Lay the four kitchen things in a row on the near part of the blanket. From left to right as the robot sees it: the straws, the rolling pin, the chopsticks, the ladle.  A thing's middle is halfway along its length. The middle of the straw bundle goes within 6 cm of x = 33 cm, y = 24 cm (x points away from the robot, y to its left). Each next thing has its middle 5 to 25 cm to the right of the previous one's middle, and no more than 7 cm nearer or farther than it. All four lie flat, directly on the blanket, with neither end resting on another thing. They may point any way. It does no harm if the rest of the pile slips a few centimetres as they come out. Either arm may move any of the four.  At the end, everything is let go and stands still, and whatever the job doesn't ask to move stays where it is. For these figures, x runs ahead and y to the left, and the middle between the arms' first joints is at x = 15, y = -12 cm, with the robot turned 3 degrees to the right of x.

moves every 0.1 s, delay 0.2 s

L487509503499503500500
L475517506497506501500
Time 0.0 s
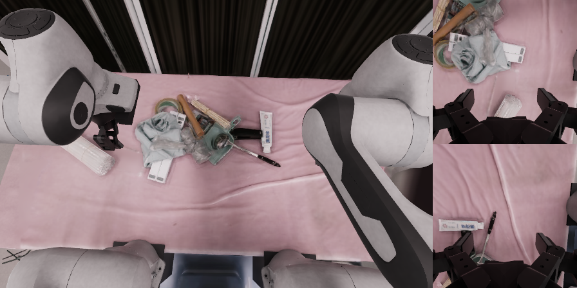C568 R570638304500600497491497400085e561553188 L443636315501600502493502400085e437553195

L456530511496510502500
L442542516494513503500
L432552519492515503500
L429557520491516504500
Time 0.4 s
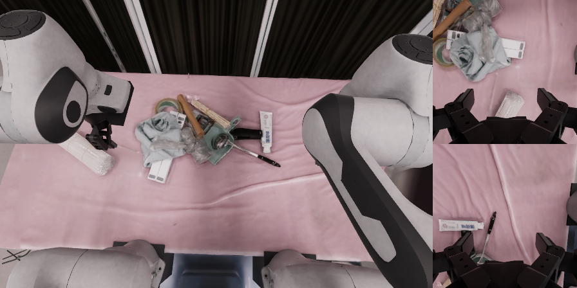C568 R570638304500600497491497400085e561553188 L439637316501600502489502401085e436552196

L427558521490517504500
L427556523490517505500
L426554525490517505500
L425553525490518505500
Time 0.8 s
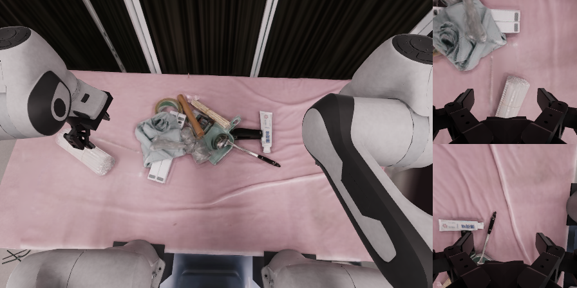C568 R570638304500600497491497400085e561553188 L417653321499600495472495404085e435547213

L428556523490518505500
L431559520490517505500
L444559513491515505500
L457558508492513505500
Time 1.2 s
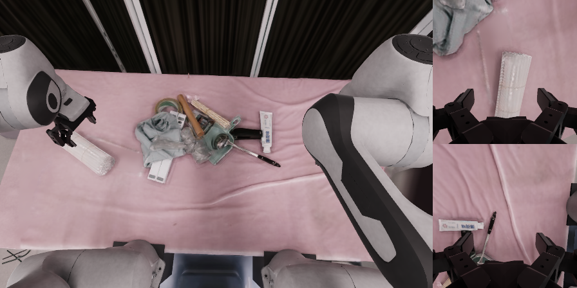C568 R570638304500600497491497400085e561553188 L398667326495599489457488411085e432545234

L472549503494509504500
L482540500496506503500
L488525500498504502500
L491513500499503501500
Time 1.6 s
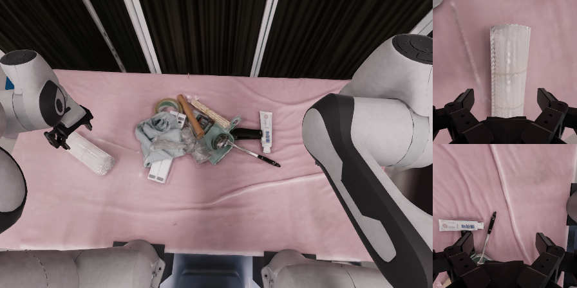C568 R570638304500600497491497400085e561553188 L387683328491598483449481416085e430548253

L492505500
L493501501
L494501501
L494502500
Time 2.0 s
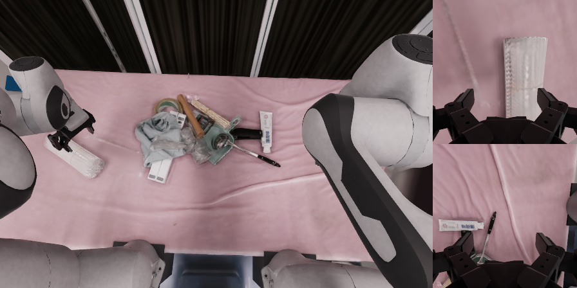C568 R570638304500600497491497400085e561553188 L386687328490598482447480417085e430549257

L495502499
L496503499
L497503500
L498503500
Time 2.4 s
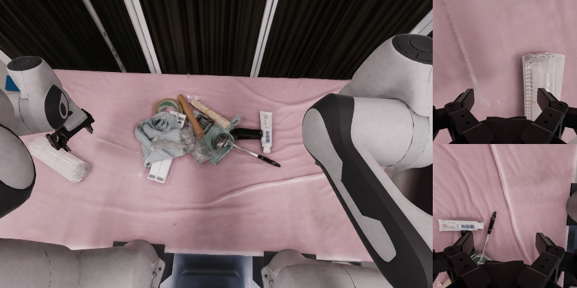C568 R570638304500600497491497400085e561553188 L385687328490598483447480418085e430549257

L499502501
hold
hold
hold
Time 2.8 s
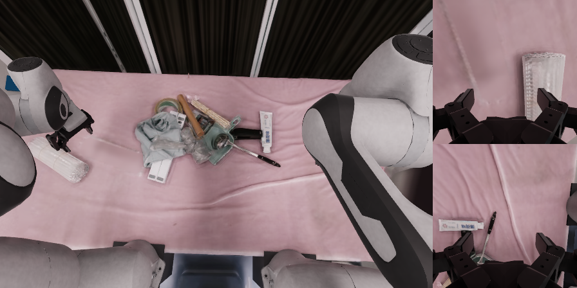C568 R570638304500600497491497400085e561553188 L384688328489598483446479418085e430550258

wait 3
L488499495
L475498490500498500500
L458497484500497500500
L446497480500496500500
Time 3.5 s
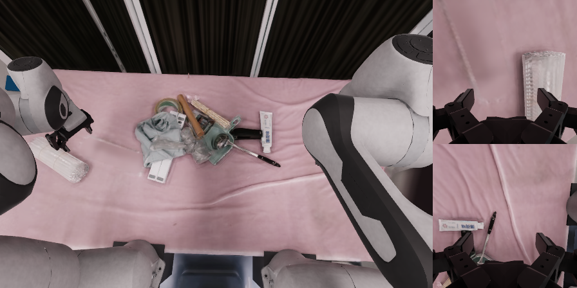C568 R570638304500600497491497400085e561553188 L383688328489598482446479418085e429550258

L445499479500496500500
L449501482500497500500
L464506487
L477511492500498500500
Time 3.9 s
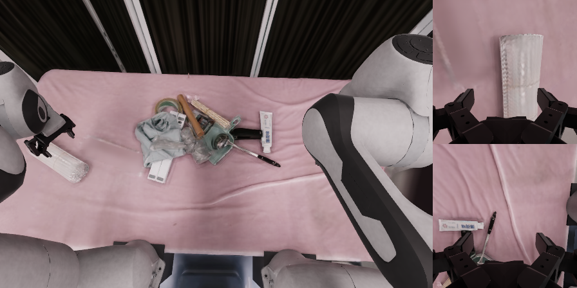C568 R570638304500600497491497400085e561553188 L370687323489598482449479416085e427550258

L490511498
L497508501
L500504503
L501501503
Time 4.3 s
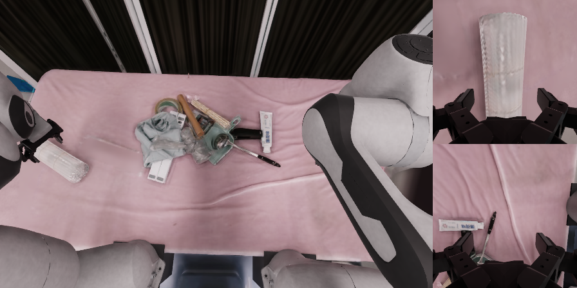C568 R570638304500600497491497400085e561553188 L360688319488598481451478415085e424551260

L502500503
L503500502
L503501502
L503501501
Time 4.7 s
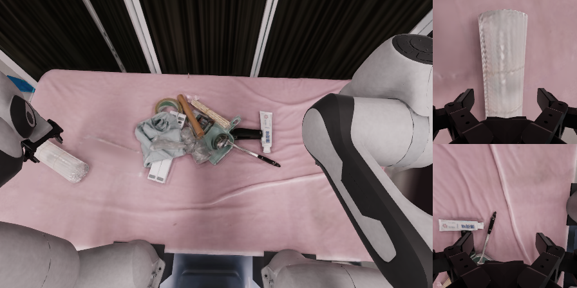C568 R570638304500600497491497400085e561553188 L359689319488597481451478416085e424552261

L503501501
L502501501
L502501501
hold
hold
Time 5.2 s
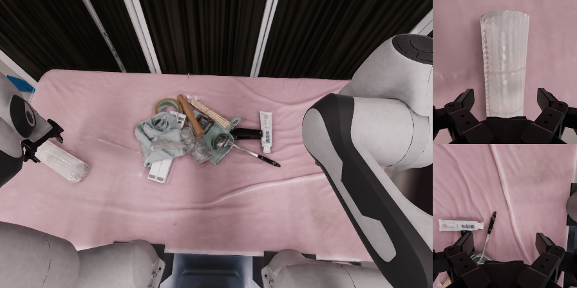C568 R570638304500600497491498400085e561553188 L360689319489598482452479415085e424552261

L500513498
L498525495
L497539492500501500500
L496548489
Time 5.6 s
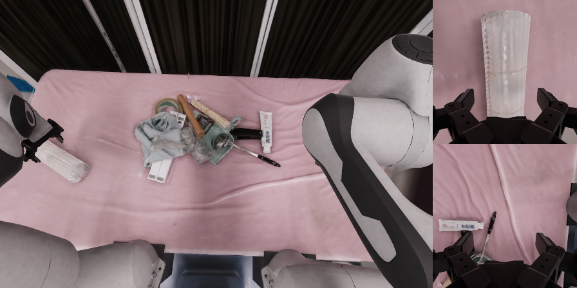C568 R570638304500600497491498400085e561553188 L360690320489598482452479415085e424552262

L496544489
L497536491
L498521495
L499509498
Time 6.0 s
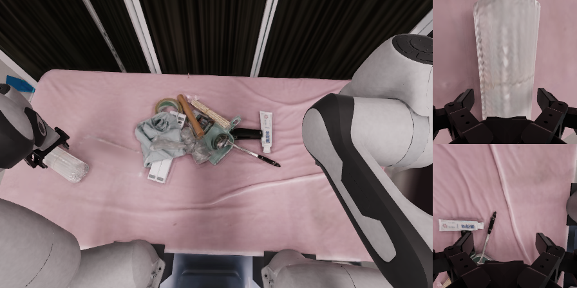C568 R570638304500600497491498400085e561553188 L359700318489598482451479415085e422556269

hold
L499497501
L499496501
L500496501
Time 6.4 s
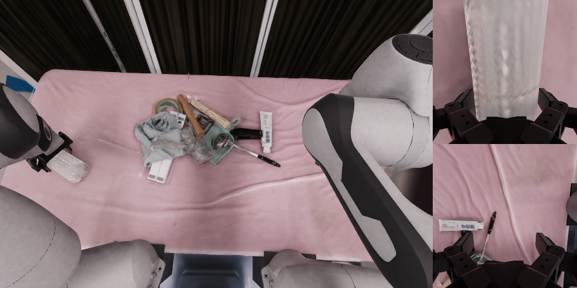C568 R570638304500600497491498400085e561553188 L359707316489598481451478416085e420559273

L500497501
L501497501
L501497500500500499460
L501497500500500499460
L502497499500500499460
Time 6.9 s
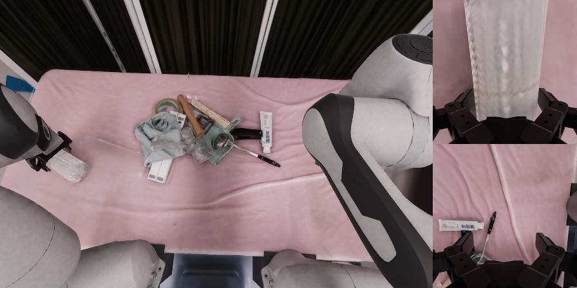C568 R570638304500600497491498400085e561553188 L358706316489598482451479415084e420559273

L502497499500500499460
L502498498500500499460
L502499498499500500460
L502499498499500500460
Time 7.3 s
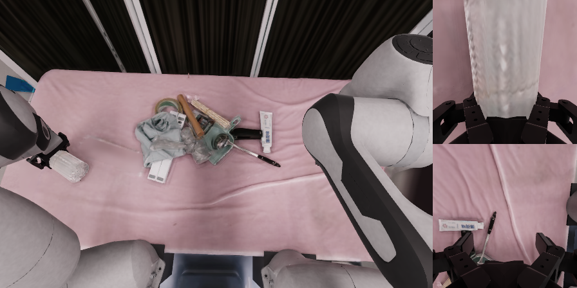C568 R570638304500600497491498400085e561553188 L358706317489598483451479415053e420559273

L502499498499500500460
L502499498
L502499499
hold
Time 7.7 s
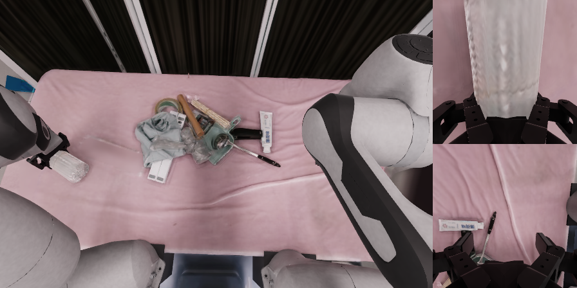C568 R570638304500600497491498400085e561553188 L358706317490598482451479415053e420559273

hold
L503487498
L504475497
L515471489500496501490
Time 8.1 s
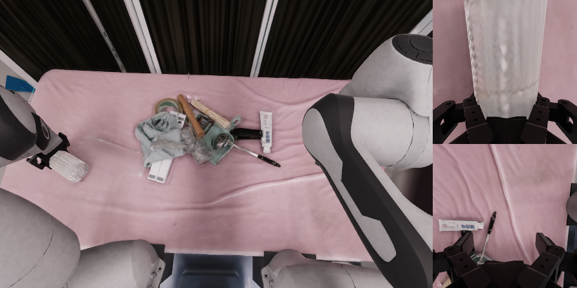C568 R570638304500600497491498400085e561553188 L358706316490598482451479415053e420558272

L525470481499493501490
L533475474499490502490
L539483470498488502490
L540490469498486502490
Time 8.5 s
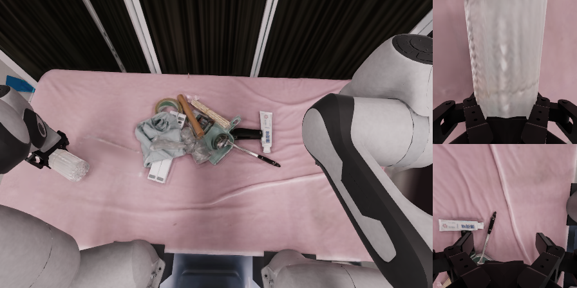C568 R570638304500600497491498400085e561553188 L363699314492598481454479414053e422554266

L540495468498485502490
L530497475499488502490
L529498475499488503490
L530497475499487503490
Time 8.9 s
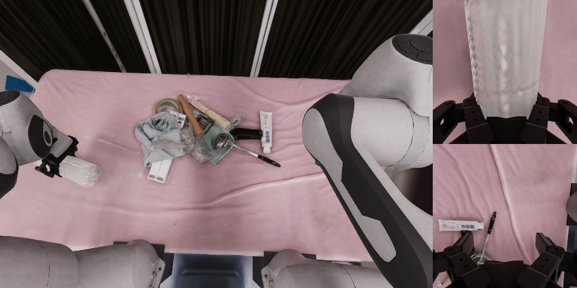C568 R570638304500600497491498400085e561553188 L376696306495597478465477409053e426549255

L534497473498486503490
L528497478499488503490
L530496478499488503490
L531496478499487503490
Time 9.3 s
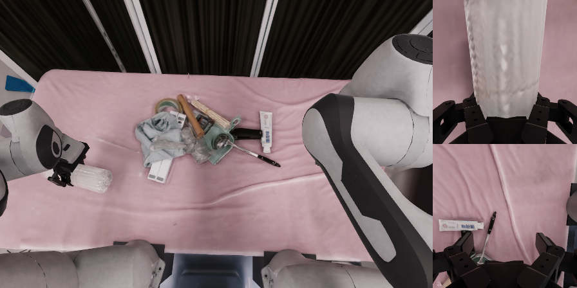C568 R570638304500600497491498400085e561553188 L386697298497597475477475406053e428547248

L535496475499486503490
L530496480499488503490
L531497480499488503490
L532498479499487503490
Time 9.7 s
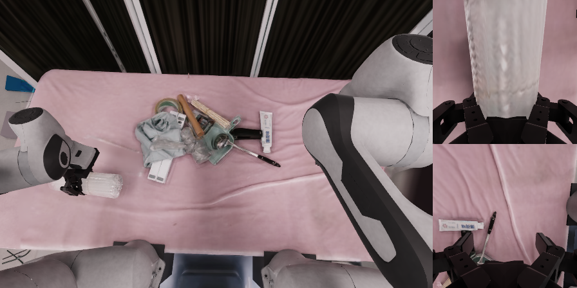C568 R570638304500600497491498400085e561553188 L396697291500596473489473404053e429546241

L534499478499486503490
L529499482500489503490
L524504486500491503490
L518507490501494502490
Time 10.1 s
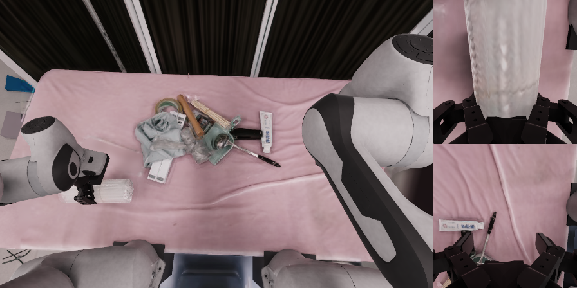C568 R570638304500600497491498400085e561553188 L406697284503596471501471404053e430545234

L514510494501495502490
L511512497501496503490
L509512500502496503490
L506510502502497503490
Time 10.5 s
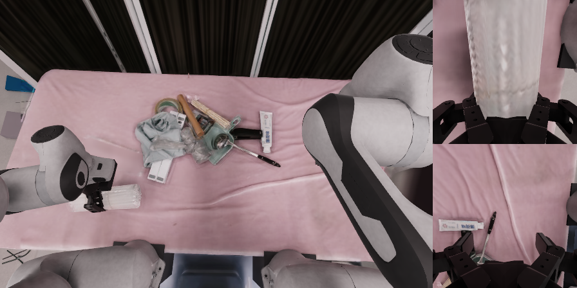C568 R570638304500600497491498400085e561553188 L412699279504595469506469405053e431545231

L502511504501498502490
L499512505501498502490
L498514506501498502490
L497516506500498502490
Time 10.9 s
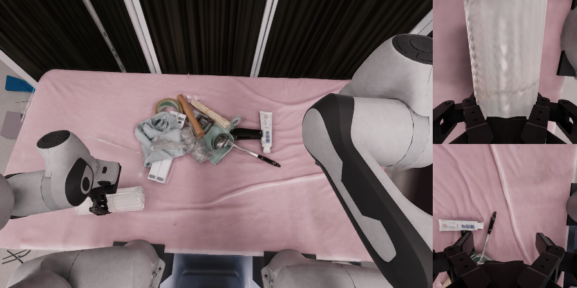C568 R570638304500600497491498400085e561553188 L415700277505595470508470405053e431545231

L497517505500498502490
L497515505500498502490
L497512506500498502490
L497510506500498502490
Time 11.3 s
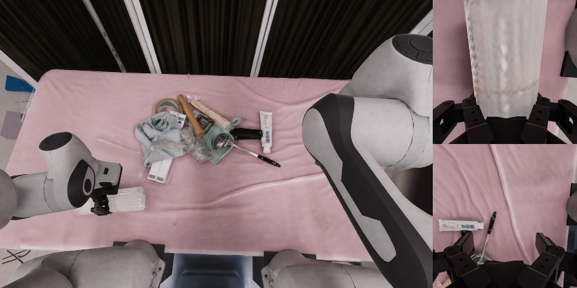C568 R570638304500600497491498400085e561553188 L415702277504596471508471405053e431545233

L497508506500497502490
L496507507500497502490
L496507507500497502490
L497507506
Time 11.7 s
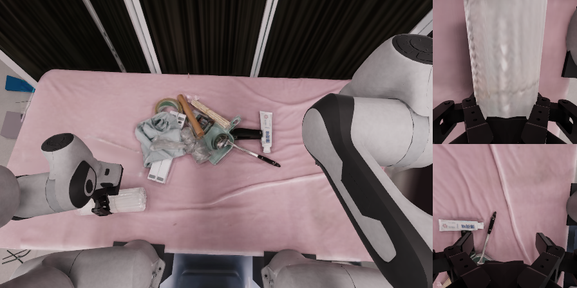C568 R570638304500600497491498400085e561553188 L415703277504596471508471405053e431545236

L497506504
L497504502
L497502501
hold
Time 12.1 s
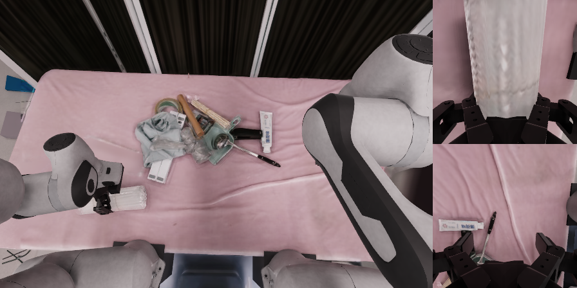C568 R570638304500600497491498400085e561553188 L415705279503596472510471405053e431545239

hold
L501498500
L501498500
L502498500
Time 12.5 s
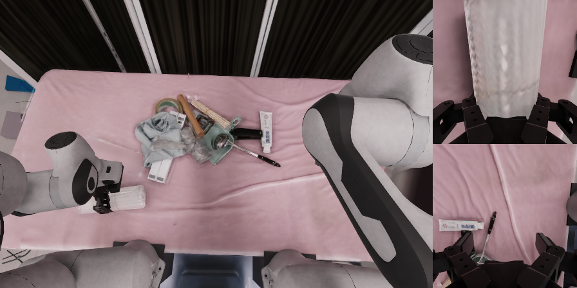C568 R570638304500600497491498400085e561553188 L414706279503596471511470405053e430546242

L501498500
L501498500
L501498500
L501498500
L501498500
L501498500
L501498500
L501498500
L501498499
L502499498
L502499497
L501500497
L501500498
